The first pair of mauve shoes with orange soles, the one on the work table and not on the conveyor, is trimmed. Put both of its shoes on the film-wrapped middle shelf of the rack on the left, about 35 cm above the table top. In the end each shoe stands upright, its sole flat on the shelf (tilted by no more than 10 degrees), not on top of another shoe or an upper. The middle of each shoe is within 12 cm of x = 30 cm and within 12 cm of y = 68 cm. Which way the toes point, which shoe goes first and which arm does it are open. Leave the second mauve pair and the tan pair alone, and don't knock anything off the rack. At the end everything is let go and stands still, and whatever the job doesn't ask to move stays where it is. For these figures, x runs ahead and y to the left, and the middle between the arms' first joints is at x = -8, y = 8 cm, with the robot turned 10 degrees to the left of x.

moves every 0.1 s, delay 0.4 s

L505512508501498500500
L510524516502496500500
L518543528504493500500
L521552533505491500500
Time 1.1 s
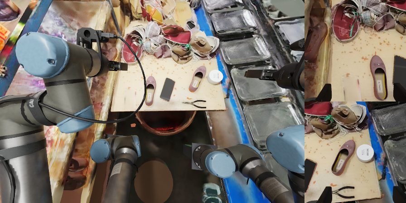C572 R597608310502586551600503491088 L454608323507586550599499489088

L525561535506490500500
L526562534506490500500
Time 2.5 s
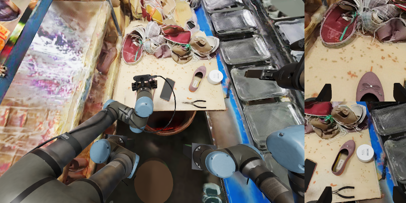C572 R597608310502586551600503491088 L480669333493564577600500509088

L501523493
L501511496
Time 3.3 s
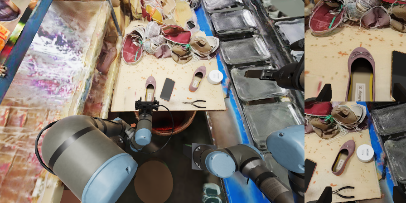C572 R597608310502586551600503491088 L484685314503553585600500497088

L500550508500501500500
L500553511
L500544510
L500531509
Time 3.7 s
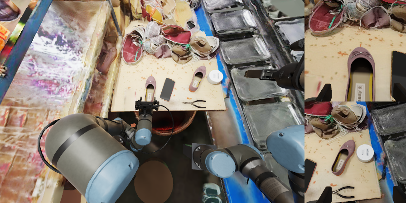C572 R597608310502586551600503491088 L484688314503553585600500497088

L500514505500501500460
L499506503500501500460
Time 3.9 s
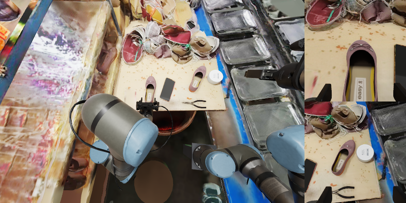C572 R597608310502586551600503491088 L484697316503553585600500496088

L499500500500501500460
L499500500500500500467
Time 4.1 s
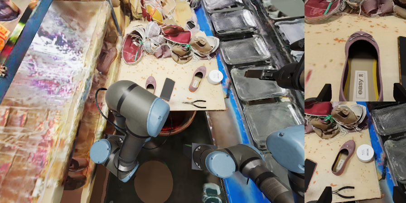C572 R597608310502586551600503491088 L484705317504553585600500496088

L500501500500500500476
L500501500500500500476
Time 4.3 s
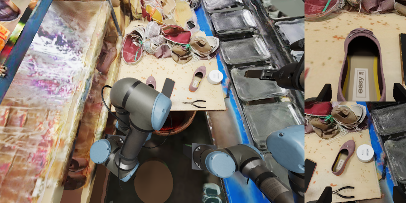C572 R597608310502586551600503491088 L484707318504553585600500495081

L500501500500500500476
L500485502500499500490
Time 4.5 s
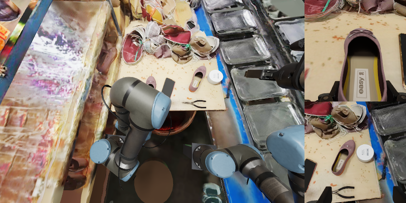C572 R597608310502586551600503491088 L484707318505553585600499495065

L500470504500497501490
L499444511501493500490
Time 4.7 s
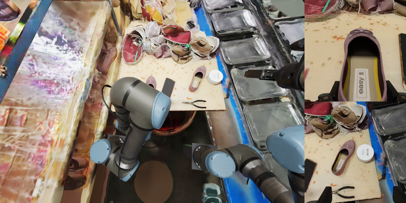C572 R597608310502586551600503491088 L484707318505553585600499495065

L498432515502489500490
L497422522503485499490
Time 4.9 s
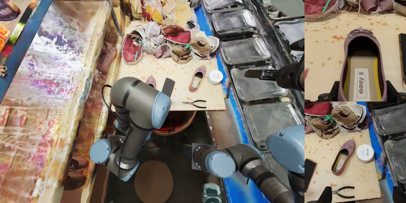C572 R597608310502586551600503491088 L484707319504553585600500495065

L497423524503483500490
L495423527503482500490
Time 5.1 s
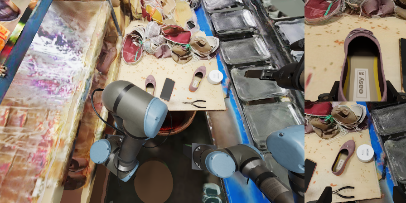C572 R597608310502586551600503491088 L484701319502553585600500497065

L494424527503481501490
L491425527503479501490
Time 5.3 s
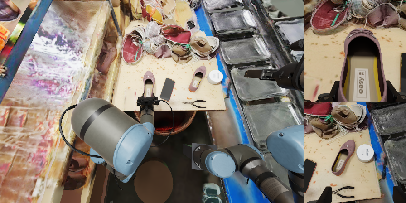C572 R597608310502586551600503491088 L483689322496552585600500505065

L490425528503478501490
L485426528503476500490
